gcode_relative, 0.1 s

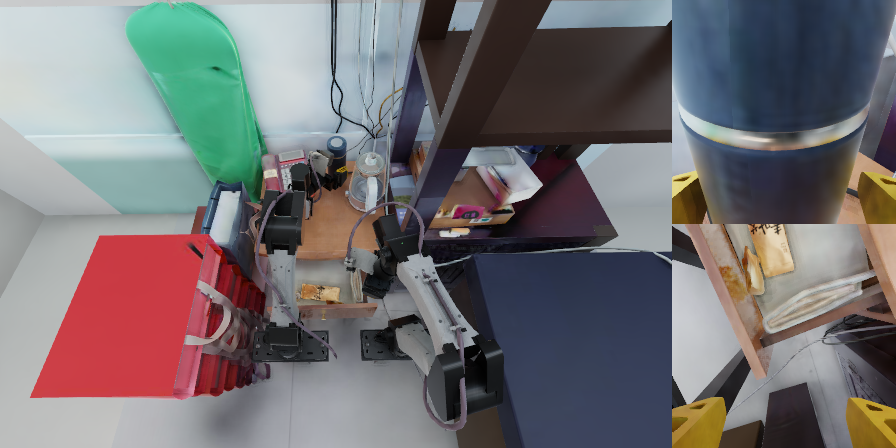R 161 -79 460, 7 22 -97, 94 -34 -1, 60. L 572 19 459, 77 -64 -9, -64 -77 3, 73. Camera -95 24 1236, 48 0 -88, -1 -100 0

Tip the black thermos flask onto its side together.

T1 G91 G1 X0.0 Y0.0 Z0.0 A0.0 B0.0 C0.0 S60.4
T2 G91 G1 X0.2 Y-0.5 Z-0.4 A-0.1 B0.2 C-0.1 S66.4
